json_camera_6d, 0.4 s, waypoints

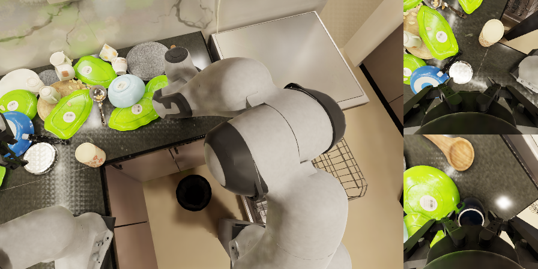R -73 -120 944, 0 34 94, 87 46 -17, 85. L -611 60 738, 1 32 95, 61 75 -26, 85. Camera 901, 0 -33 -94
{"right": {"position": [-0.073, -0.120, 0.944], "rotation": [0.487, -0.822, 0.294, 0.873, 0.458, -0.166], "gripper": 0.085}, "left": {"position": [-0.611, 0.060, 0.738], "rotation": [0.796, -0.575, 0.191, 0.606, 0.752, -0.259], "gripper": 0.085}}

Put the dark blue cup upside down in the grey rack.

{"right": {"position": [-0.073, -0.119, 0.952], "rotation": [0.489, -0.823, 0.289, 0.872, 0.460, -0.165], "gripper": 0.085}, "left": {"position": [-0.611, 0.060, 0.738], "rotation": [0.796, -0.574, 0.190, 0.605, 0.753, -0.259], "gripper": 0.085}}
